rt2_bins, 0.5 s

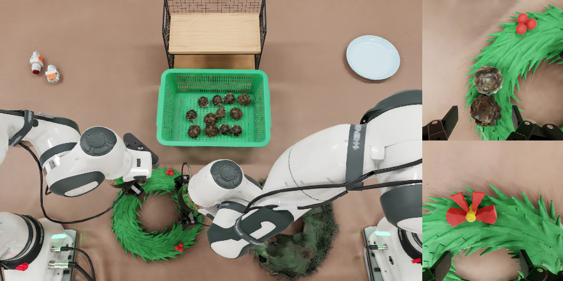R 92 125 32, -7 41 -91, -98 -19 -1, 89. L 151 266 61, -4 4 -100, -66 -75 0, 75. Camera -83 5 1051, 36 1 -93, -1 -100 -2

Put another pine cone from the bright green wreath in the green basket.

0 128 128 128 128 128 128 0 128 127 128 128 128 128 156
